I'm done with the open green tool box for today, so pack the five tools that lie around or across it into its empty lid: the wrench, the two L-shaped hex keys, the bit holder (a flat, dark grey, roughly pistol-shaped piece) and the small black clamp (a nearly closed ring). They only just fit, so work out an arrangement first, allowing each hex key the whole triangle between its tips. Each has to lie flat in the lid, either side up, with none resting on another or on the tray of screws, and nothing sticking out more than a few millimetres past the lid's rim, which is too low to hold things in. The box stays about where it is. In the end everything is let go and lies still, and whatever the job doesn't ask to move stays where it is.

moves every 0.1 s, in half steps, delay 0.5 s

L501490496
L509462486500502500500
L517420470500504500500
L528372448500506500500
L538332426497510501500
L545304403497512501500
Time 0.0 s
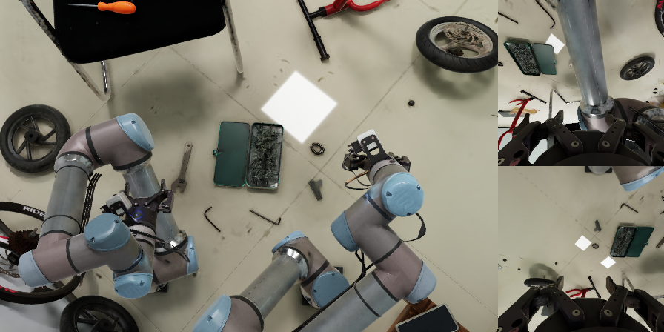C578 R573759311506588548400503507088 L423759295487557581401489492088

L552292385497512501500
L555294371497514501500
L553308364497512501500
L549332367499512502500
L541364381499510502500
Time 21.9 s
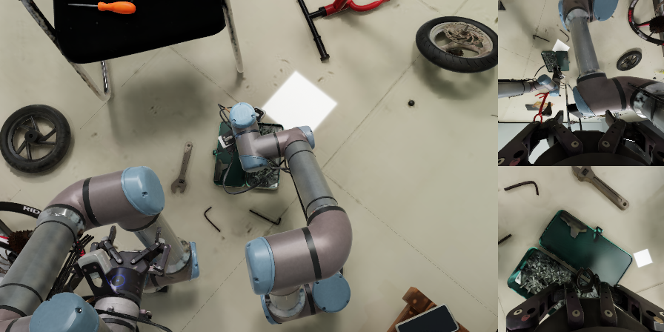C578 R484848342500600500450500587043 L436706262496559581401489503088

R492502497
R497502497
hold
hold
hold
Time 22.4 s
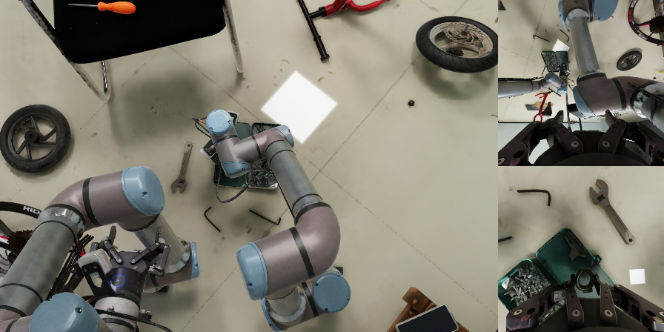C578 R470848338500600500431500572043 L436706262496559581401489503088

hold
hold
R499512502
R499524502
R499536502
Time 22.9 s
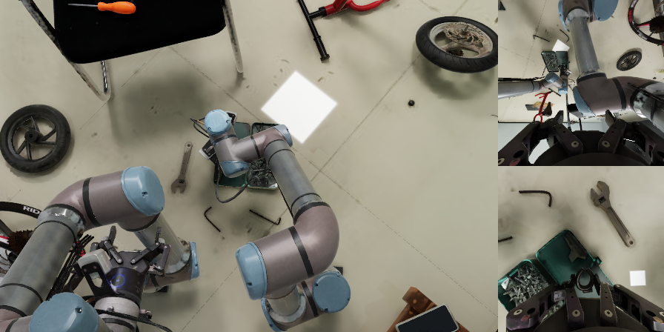C578 R469849337500600499430500571043 L436706262496559581401489503088

R500544500
R500546500
R500536500
R500526500
R500516500502500501514
R500508500502500501507
R500502500502500501507
R500498500500500500507
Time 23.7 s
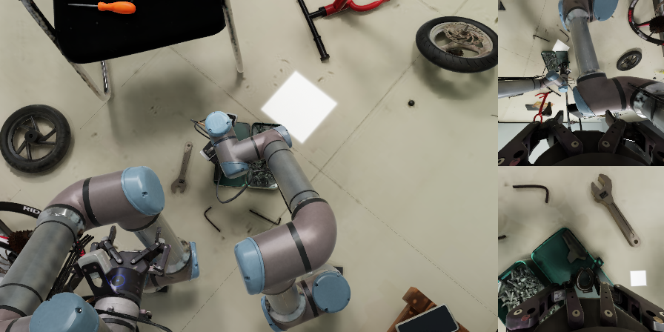C578 R469854338500600499430500571043 L436706262496559581401489503088

R500486500
R500474500
R503452499
R503432499
R507428492
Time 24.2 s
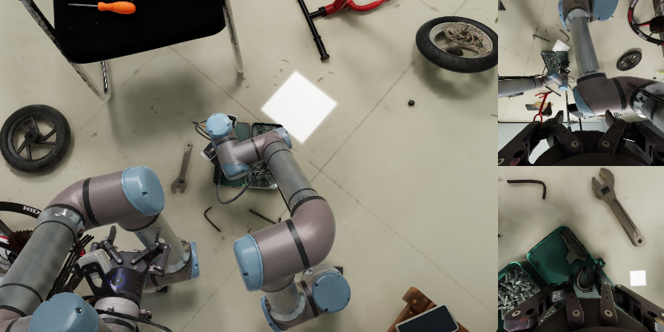C578 R469856338500600500430500571049 L436706262496559581401489503088

R511430485
R511448487
R510464491
R506480494
R505490497
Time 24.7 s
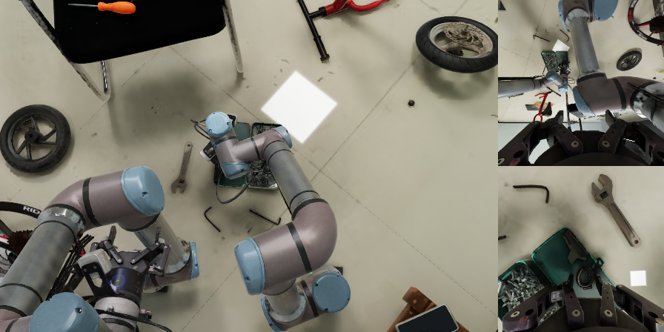C578 R469852337500600499430500571050 L436706262496559581401489503088

R503494499
hold
hold
hold
hold
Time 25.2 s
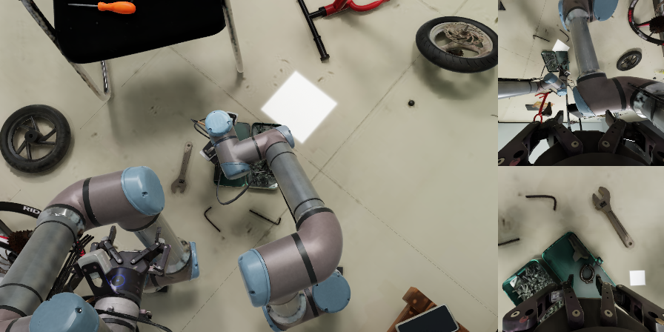C578 R470845336500600500430500571050 L436706262496559581401489503088

hold
hold
hold
hold
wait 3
R506498496500504500500
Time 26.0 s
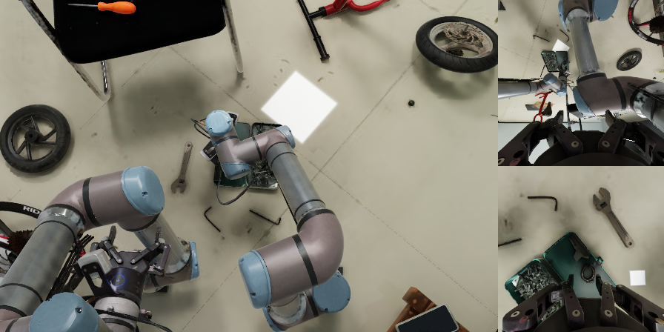C578 R470844335500600500430500571050 L436706262496559581401489503088

R521494482500512500500
R545490460500528500500
R572486436500544500500
R599484409500562500500
R619488380500578500500
R634494355500592500500
R641504334500602500500
R640518317500610500500
R633532308500612500500
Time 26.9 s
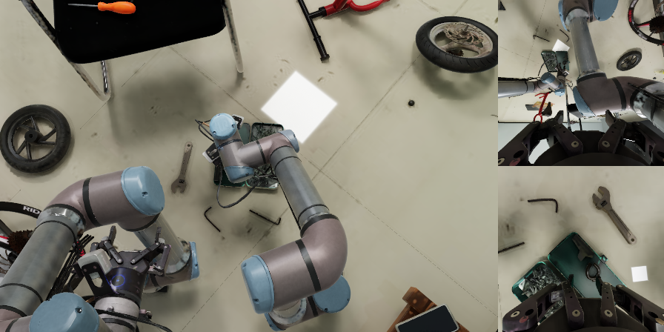C578 R475843332500600500437500578050 L436706262496559581401489503088

R621544305500612500500
R607556310500606500500
R590562323500598500500
R572564343500586500500
R555558371500572500500
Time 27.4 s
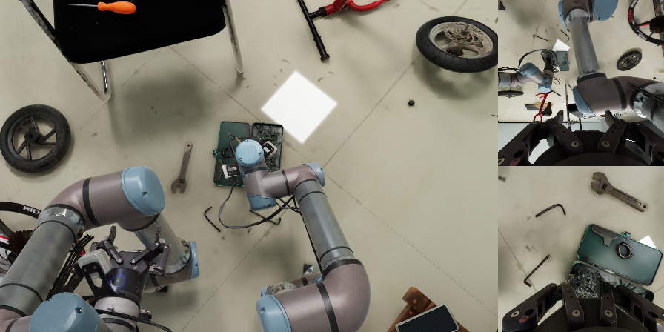C578 R494843310500600500480500598050 L436706262496559581401489503088

R539546403500554500500
R523532438500536500500
R514520465500520500500
R508512482500510500500
R505506491
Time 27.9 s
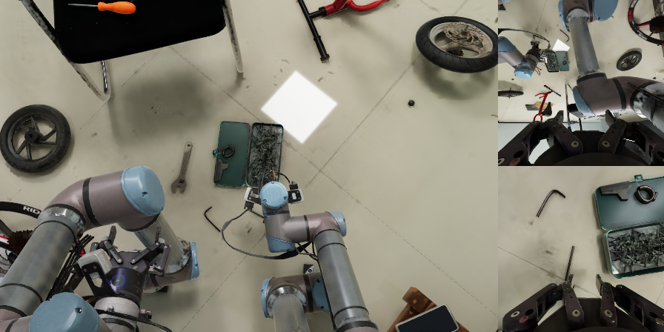C578 R510850283500600500532500595050 L436706262496559581401489503088

R502504494
R501502496
hold
hold
hold
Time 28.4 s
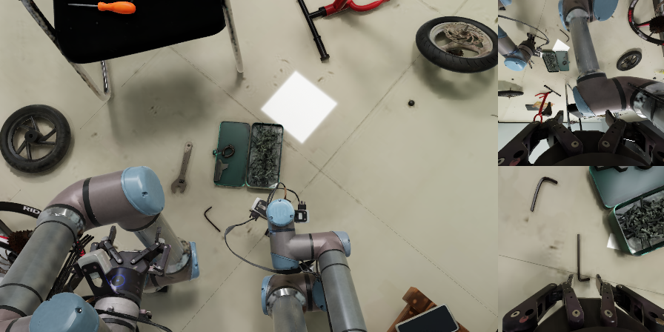C578 R513855274499600500549500587050 L436706262496559581401489503088

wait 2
R500510500
R502522501
R502528501
R502530501
R500524500
R500518500
R500512500
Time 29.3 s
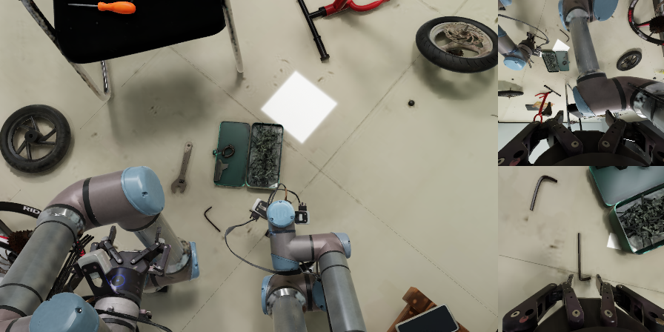C578 R513855274499600500550500587050 L436706262496559581401489503088

R500508500
R500504500500500500460
R500502500500500500460
R500502500500500500460
hold
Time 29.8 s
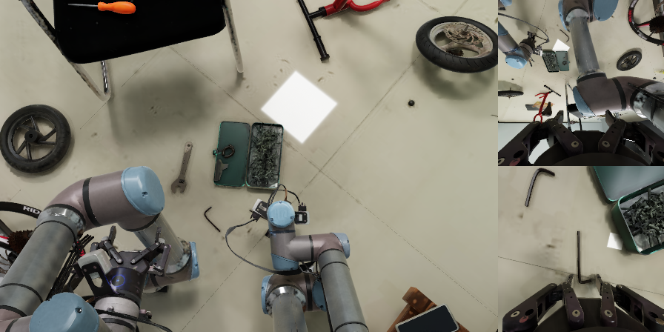C578 R514859274499600500550500587050 L436706262496559581401489503088

R500500500500500500465
R500500500500500500470
R500500500498500499470
R500500500498500499470
hold
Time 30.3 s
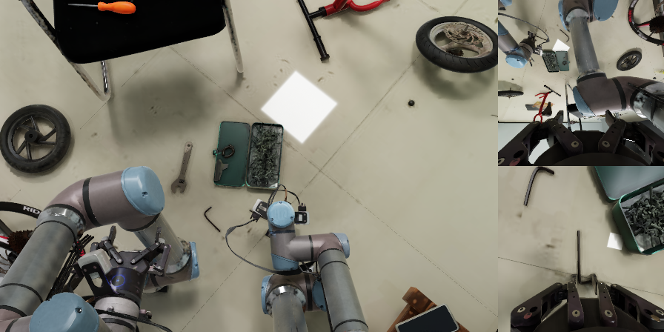C578 R514860274499600500550500587033 L436706262496559581401489503088

hold
hold
hold
R499486497
R499472497
R498450499
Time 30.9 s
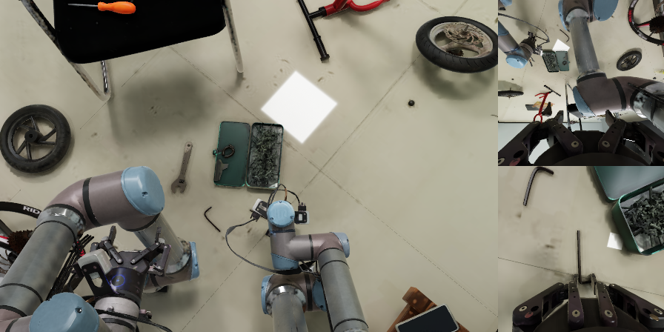C578 R514860274500600500550500587031 L436706262496559581401489503088

R496432505
R494430513
R490432518
R490450516
R492466512
R496480507
R497488503
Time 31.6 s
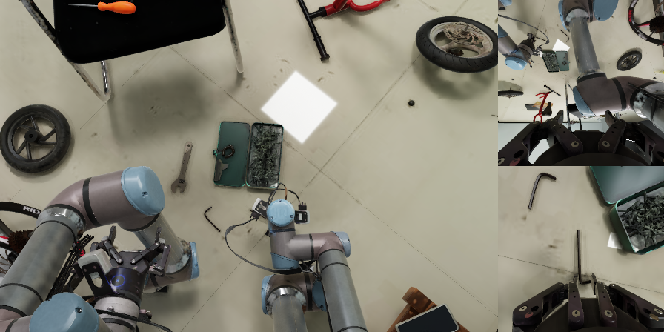C578 R513855274500600499550501587030 L436706262496559581401489503088

R499494502
R499496502
hold
hold
hold
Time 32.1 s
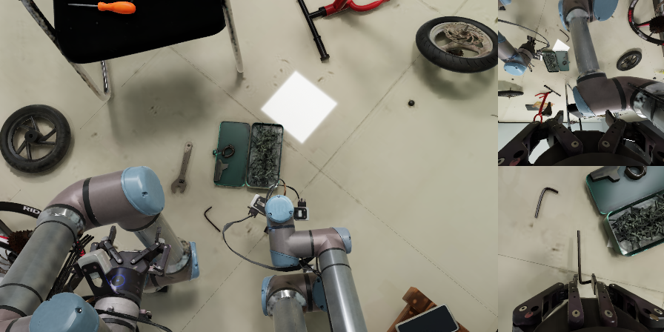C578 R512848276500600499550501587030 L436706262496559581401489503088

hold
R499500504500498500490
R495492515500492500490
R490482535500480500490
R484470560502468501490
R475462587500452500490
R466454611500440500490
R454452636500428500490
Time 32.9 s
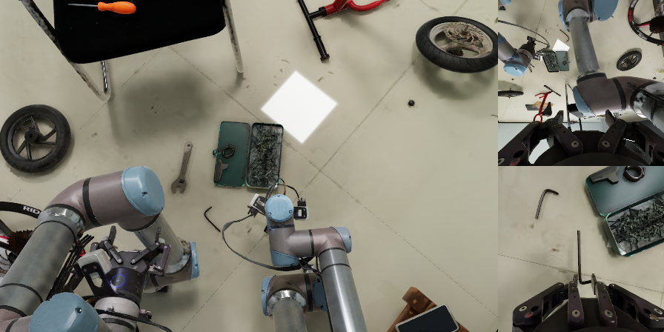C578 R512848276500600499549501587030 L436706262496559581401489503088

R445452657500418500490
R432458675500408500490
R421466689500400500490
R410478697500396500490
R402492701500392500490
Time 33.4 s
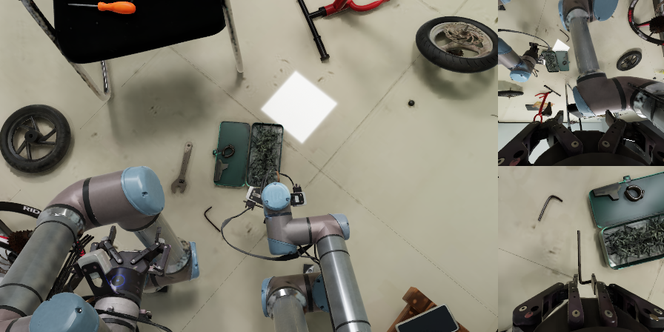C578 R510843286500600500533500595030 L436706262496559581401489503088

R393506702500392500490
R386522698500392500490
R383536688500394500490
R383548676500398500490
R384558661500402500490
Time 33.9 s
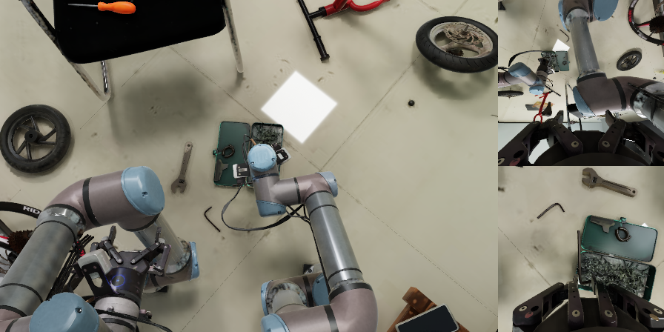C578 R499837312500600500486500599030 L436706262496559581401489503088

R390562642500410500490
R399564622500420500490
R413560601500432500490
R429552579498444499490
R447540556498460499490
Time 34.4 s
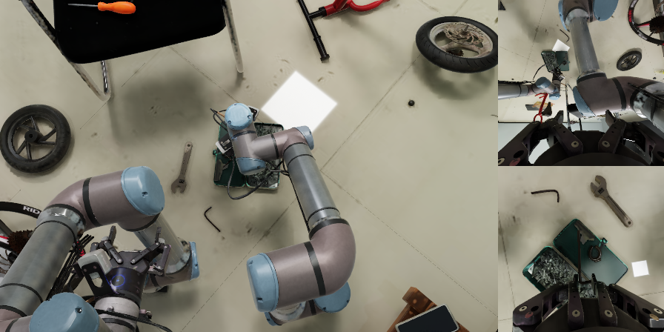C578 R483839341500600500435500576030 L436706262496559581401489503088

R467528535498474499490
R481518519500486500490
R490510509500492500490
R496506505
R497504503
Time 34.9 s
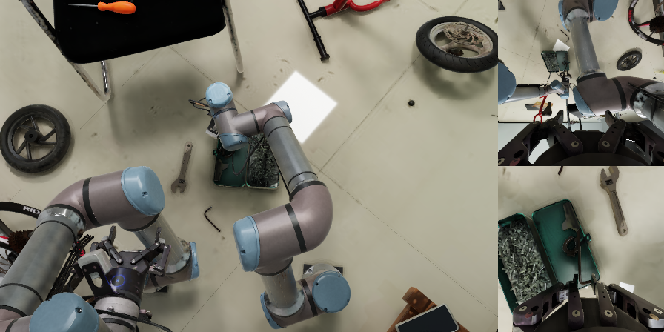C578 R469848359500600500411500545030 L436706262496559581401489503088

hold
hold
hold
hold
hold
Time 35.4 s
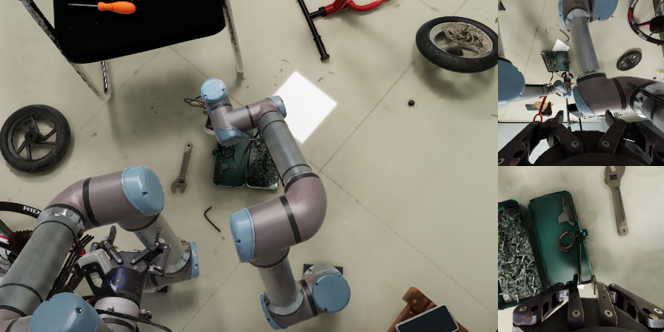C578 R466850362500600500407500537030 L436706262496559581401489503088

hold
R503512499
R503524499
R503534499
R503538499500502500490
R503532499
R503522499
R503514499500502500514
R503508499498502499507
R503502499498502499507
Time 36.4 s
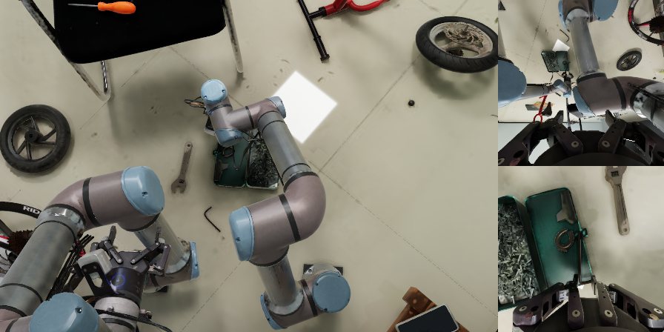C578 R465853363500600500407500537030 L436706262496559581401489503088

R503500499498500499507
R502486501
R502472501
R500450500
R499430497
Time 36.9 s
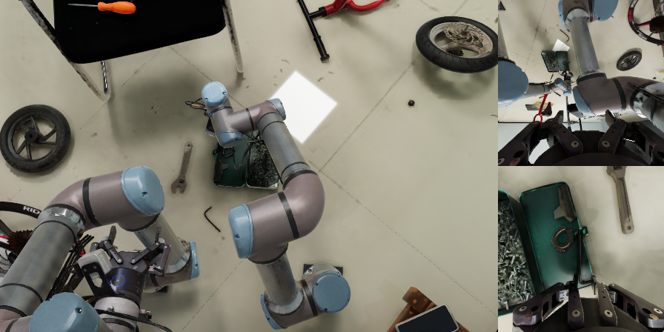C578 R465856363500600500407500538033 L436706262496559581401489503088

R497426490502500501518
R496430482502500501518
R495448484502500501518
R494464485502500501517
R495478490
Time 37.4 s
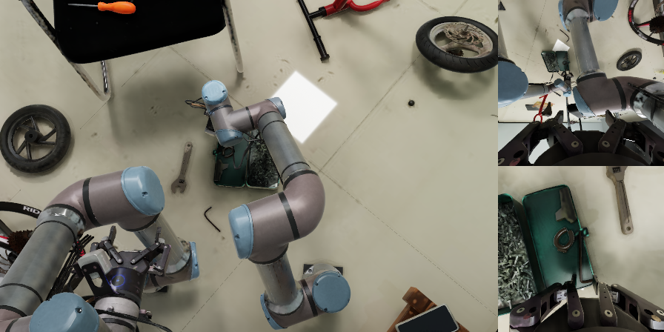C578 R466854362500600499407501538037 L436706262496559581401489503088

R496488492
R497492495
R497494497
R499496497
hold
